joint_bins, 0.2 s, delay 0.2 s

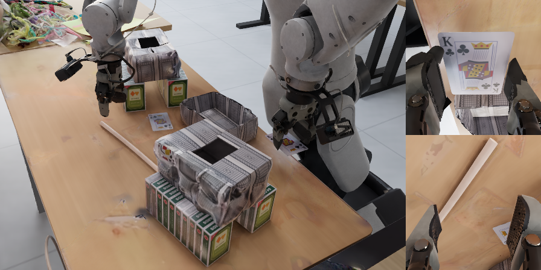R joints 11 -63 -35 -80 110 57 -15, 455 -176 77, 5 -5 -100, -71 -71 0, 65. L joints 142 53 -112 -140 -159 -2 37, 185 201 121, -4 -4 -100, 100 -8 -4, 52. Camera 745 679 630, -46 -67 -58, -84 53 5

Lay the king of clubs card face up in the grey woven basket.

138 120 113 124 84 110 173 138 152 150 92 148 119 133 149 100
